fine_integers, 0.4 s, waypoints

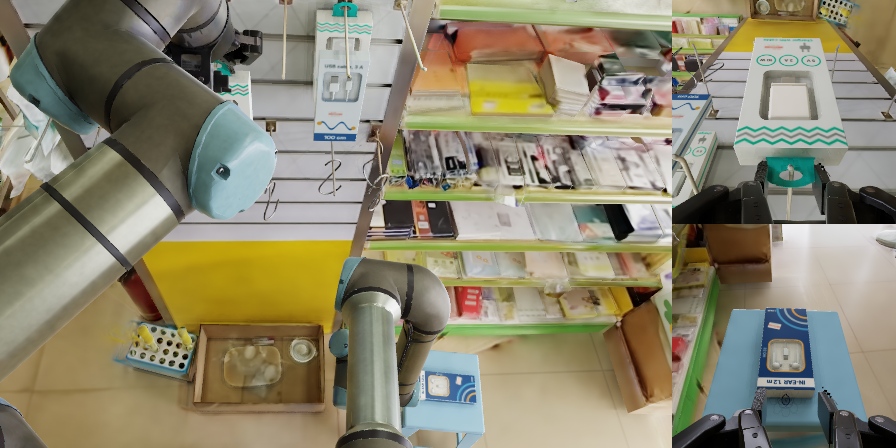R 377 -385 604, -9 -70 -70, -99 12 1, 45. L 545 79 1614, 54 0 -84, 0 100 0, 39. Camera -4 -13 2081, 52 -11 -85, -6 -99 9
37712,-38481,60400,16338,-18417,6725,4476,54516,7903,161379,-3,25657,-59,3907

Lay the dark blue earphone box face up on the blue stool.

38079,-37158,66201,16326,-18441,6790,4466,51592,7815,162861,2,25657,-55,33
